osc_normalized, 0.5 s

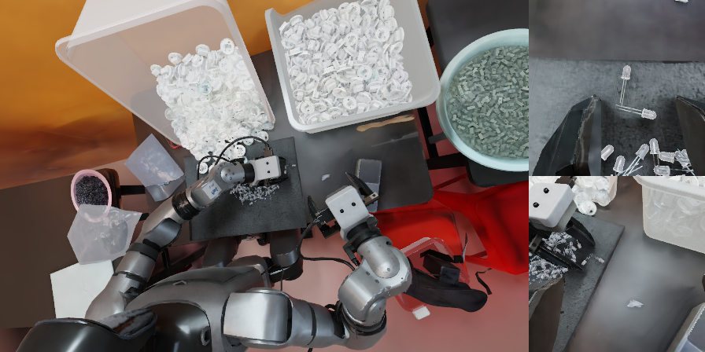R 164 -285 185, 73 30 -61, 35 -94 -4, 80. L 234 -183 23, -2 -71 -70, -100 3 0, 42. Camera 181 -269 696, 7 20 -98, -20 -96 -21

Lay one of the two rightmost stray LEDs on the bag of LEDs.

[0.000, 0.000, 0.000, 0.000, 0.000, 0.000, -1.00, 0.004, 0.002, -0.001, 0.000, 0.000, 0.000, -0.06]
